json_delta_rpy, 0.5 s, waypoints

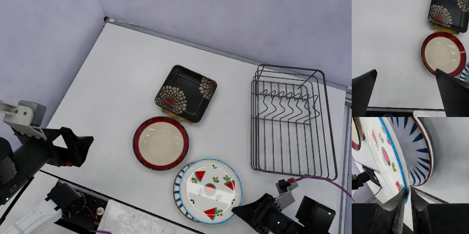R 160 -200 94, 28 64 -72, -23 -68 -70, 7. L 189 282 279, 85 1 -52, 10 -98 15, 92. Camera 155 -5 774, 31 11 -94, 33 -94 0

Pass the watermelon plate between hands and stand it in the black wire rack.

{"right": {"position": {"x": 49.1, "y": 43.0, "z": 56.1}, "rotation": {"roll": 5.7, "pitch": -1.0, "yaw": -1.1}, "grip": 0.00}, "left": {"position": {"x": 26.6, "y": -35.7, "z": -13.6}, "rotation": {"roll": -11.1, "pitch": 3.6, "yaw": -2.4}, "grip": 0.43}}
